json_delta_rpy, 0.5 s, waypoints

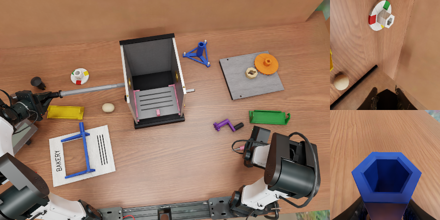R 132 -475 27, -20 -89 -42, -98 22 0, 28. L 426 378 160, 68 -46 -58, 67 6 74, 18. Camera 54 -9 947, 34 -2 -94, -9 -100 -1

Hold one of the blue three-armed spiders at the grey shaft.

{"right": {"position": {"x": 21.0, "y": 12.8, "z": 33.5}, "rotation": {"roll": -0.6, "pitch": -3.7, "yaw": 4.0}, "grip": 0.00}, "left": {"position": {"x": 0.0, "y": 0.2, "z": -0.2}, "rotation": {"roll": 0.1, "pitch": 0.0, "yaw": 0.0}, "grip": 0.00}}
